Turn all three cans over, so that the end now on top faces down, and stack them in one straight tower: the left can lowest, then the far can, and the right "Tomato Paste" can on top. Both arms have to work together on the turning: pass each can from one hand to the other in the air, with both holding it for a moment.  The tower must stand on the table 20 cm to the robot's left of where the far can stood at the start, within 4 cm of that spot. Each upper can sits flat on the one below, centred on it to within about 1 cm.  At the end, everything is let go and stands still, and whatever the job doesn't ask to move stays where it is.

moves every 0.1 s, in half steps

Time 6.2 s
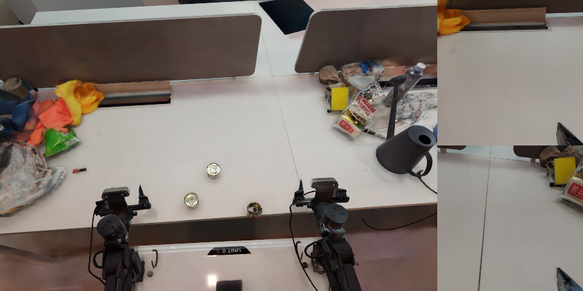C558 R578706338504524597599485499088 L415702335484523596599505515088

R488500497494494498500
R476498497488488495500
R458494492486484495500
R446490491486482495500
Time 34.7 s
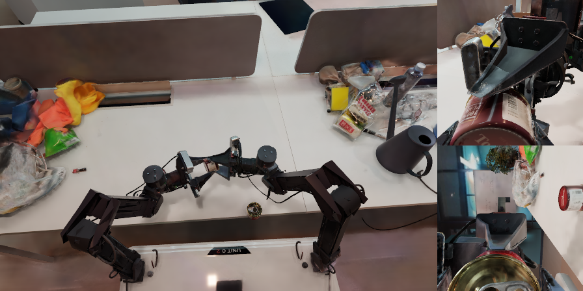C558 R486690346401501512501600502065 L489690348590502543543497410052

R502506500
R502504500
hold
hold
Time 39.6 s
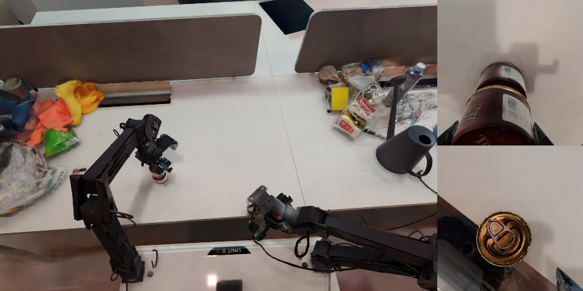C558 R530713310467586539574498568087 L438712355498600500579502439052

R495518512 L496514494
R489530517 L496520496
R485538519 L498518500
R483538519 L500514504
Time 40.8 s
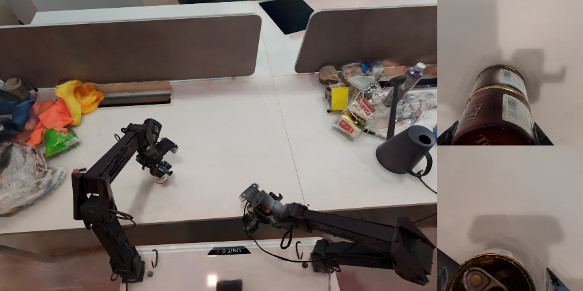C558 R526726318468586540575497566072 L437717354497600499579502439052

R500504498498498500465 L500508502502500500515
R500502498498498502479 L500506500500502500511
R500502496500498500486
R498504496498498500486
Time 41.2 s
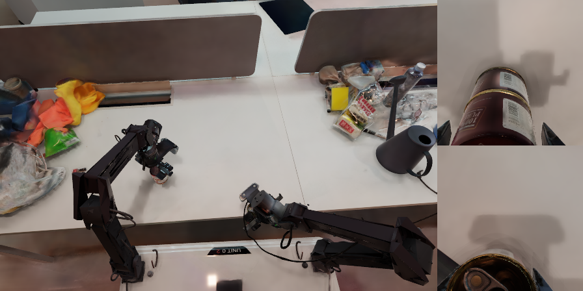C558 R526726318468586540575498566052 L437718354497600500579502439065

R500502498500500500486
hold
R500492498496500504490 L502490500502502496522
R498480498494500508490 L502480500506502492522
R492460502487502521490 L508460498515506481512
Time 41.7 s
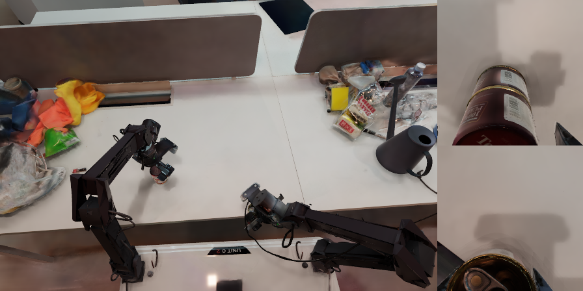C558 R526724317465586537575503566052 L437716354500600502578501438086

R484444509482504531490 L512446497523508471500
R471432517480504537490 L524438495526510465500
R463428520478504537490 L532436494528512463500
R451428528478504539490 L547438486528514461500
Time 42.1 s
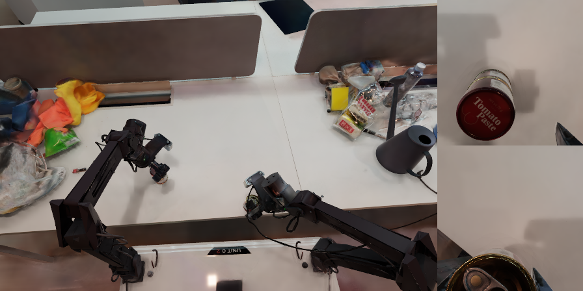C558 R522715320451582529576524561052 L439706353517597515576497435087

R442432533476504539490 L557440481528514461500
R438440537478502537490 L563450481526512463500
R436442541480502537490 L565458481526510467500
R450456532487502527490 L553470487519508475500
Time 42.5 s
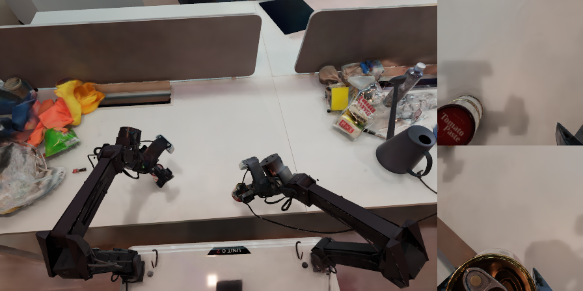C558 R512705328434572519569550552052 L450697348540587529569492428087

R450458532484504529490 L555474489519508473500
R444456537482504533490 L563478487524508467500
R454460530486502529490 L553480491519508473500
R452460530486502531490 L552478497521508471500
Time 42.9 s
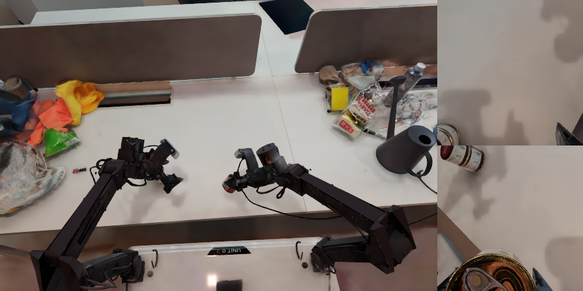C558 R504700334424563515562565544052 L459694345554576536564491424087

R446460535482504535490 L558482493524508467500
R459466528489502527490 L546482494517508475500
R463464524488502529490 L544480500521508473500
R461464524486502533490 L548482500524508469500
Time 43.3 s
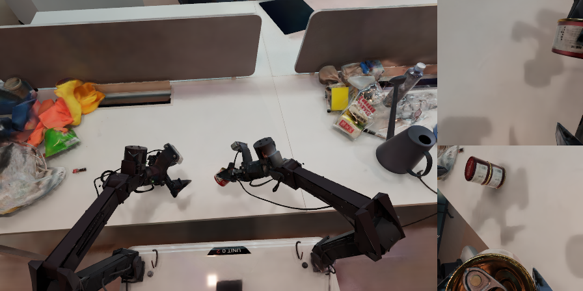C558 R498698338416553512554576536052 L466693344564565541561490421087

R467468520489502527490 L540484498519508475500
R471470519488502529490 L536478504521508473500
R471472517486502531490 L534482504523508471500
R475476513489500527490 L530482502519508475500
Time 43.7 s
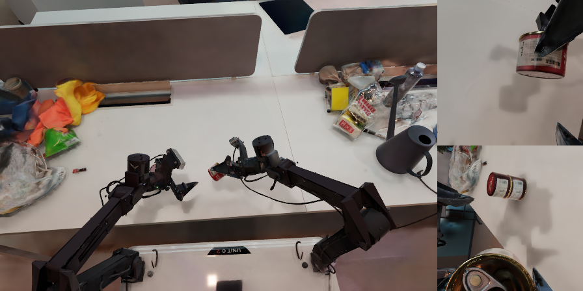C558 R492695342408539510540588525052 L472694343575548545556490418087

R479474511489502527490 L528478505521508473500
R482474509486502529490 L526478505523510473500
R484476509487502527490 L524480503521510473500
R483474511486502531490 L522478503526510469500
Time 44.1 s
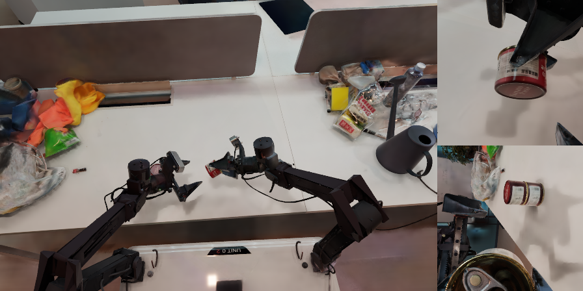C558 R489694345404526510527595515052 L476693343583532546551492414087

R484474509484502537490 L522480503528512465500
R488476505489502527490 L516478503523510475500
R490472505488502529490 L512472503525510473500
R490474505486502535490 L510476503528510467500
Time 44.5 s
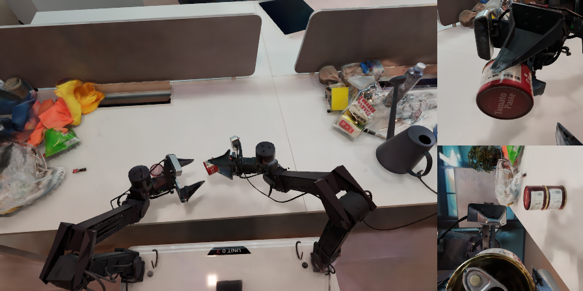C558 R487693346401512511513599506052 L478692344588515545546494411087

R494482502491502526490 L506480498521508477500
R496476498499500516490 L504470496517504487500
R498476500504500508490 L502478496510502495500
R498484500 L502490498
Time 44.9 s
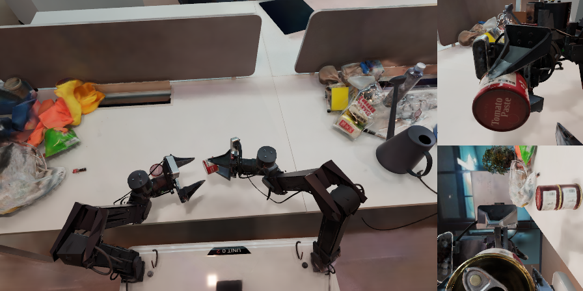C558 R487692346401502512502600500052 L479690344590502543543497410087

R498490500 L500494498
R498490500 L500494498
R498490500 L502496498
R500492500
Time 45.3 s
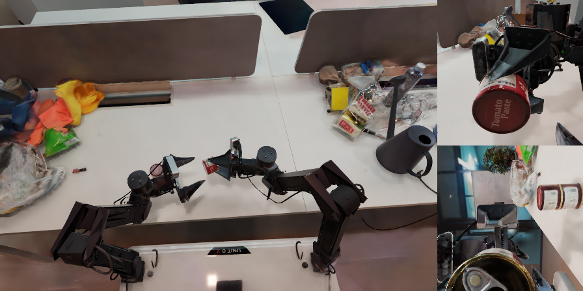C558 R487691346401502512502600500052 L479689344590501543543498410087

R500492500
R500494500
R500496500
hold
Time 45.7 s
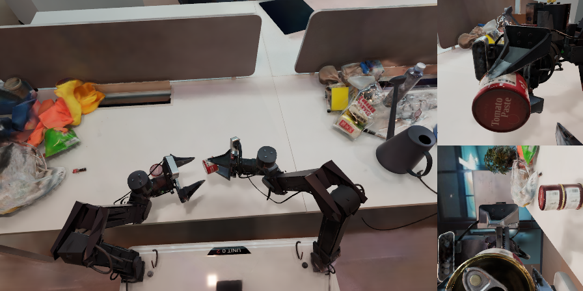C558 R487691346401501512501600501052 L479689344590501543543498410087

hold
L514500503
L528502507
L533500516
L533496520
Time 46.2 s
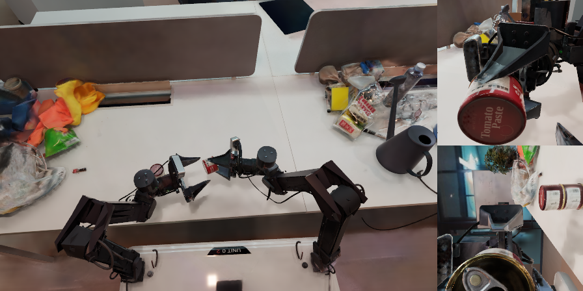C558 R487691346401501512501600501052 L484690345591501542542497409087

L529496517
L525498515
L517498513500498500483
L511496511502498500483
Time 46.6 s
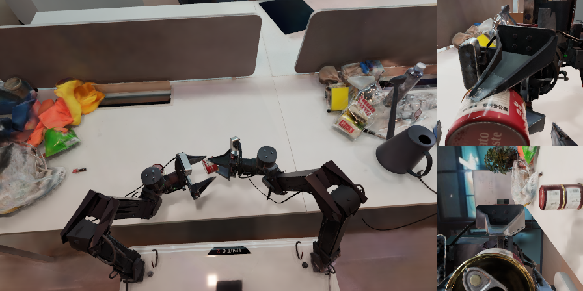C558 R487691346401501512501600501052 L489690347591501542542497409075

L506498508500498500460
L502498506500498500465
L500498506500498500479
L502498502500500500485
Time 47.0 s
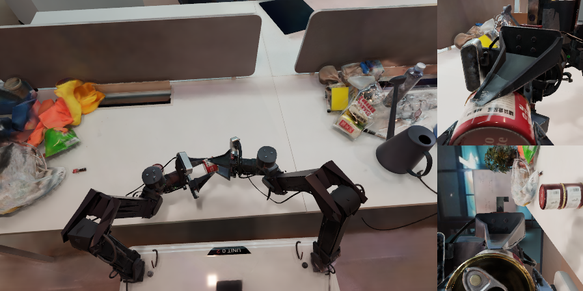C558 R487691346401501511501600501052 L489690348590501543543497410052

L502498502500500500485
L502498502500500500485
hold
hold
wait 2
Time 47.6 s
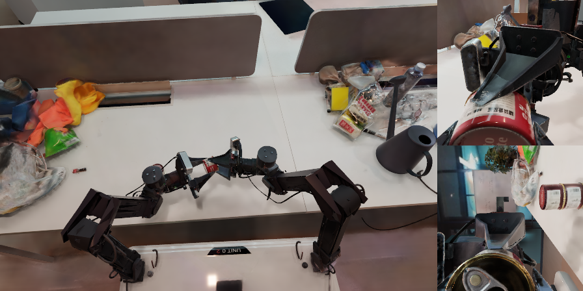C558 R487691346401501511501600501052 L489690348590502543543497410052

R498500502502500500516
R500500502502500500516
R500502500500498500512
R502508498
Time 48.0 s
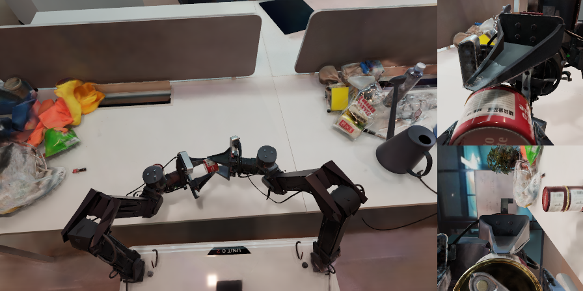C558 R486690346401500512500600502066 L489690348591502542542497410052

R502508498
R502506500
R500506498
R510504503498500498521 L488498497498498504490
R520504507498500498521 L480498493496498508490
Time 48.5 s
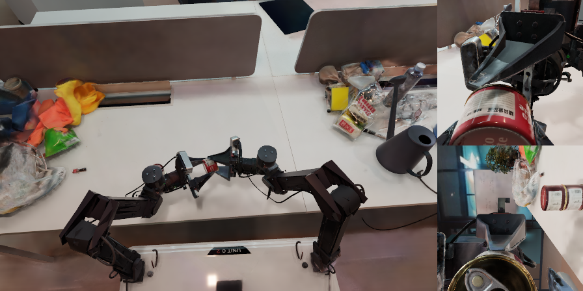C558 R487690346401501511501600502076 L489690348590502543543497410052

R531502512500500500512 L465504488487496519490
R537498514 L453510486477494529490
R537494514 L442516489472492537490
R535492512 L436520493470492539490
